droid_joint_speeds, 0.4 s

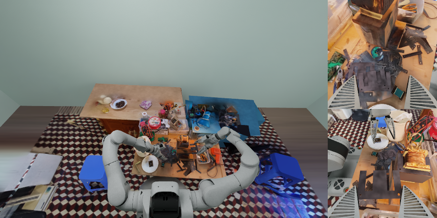R joints 75 -71 -156 -81 47 20 69, 437 -320 289, -5 56 -82, 100 7 -1, 100. L joints -64 24 153 -115 -98 4 4, 438 -11 159, 17 -46 -87, -94 -34 -1, 113. Camera -69 18 1460, 65 -2 -76, -1 -100 2

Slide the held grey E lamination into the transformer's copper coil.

[-0.36, 0.27, 0.20, 0.43, 0.31, 0.01, 0.00, 0.20, 0.30, -0.06, -0.04, 0.28, -0.08, -0.05, 0.09, 0.05]
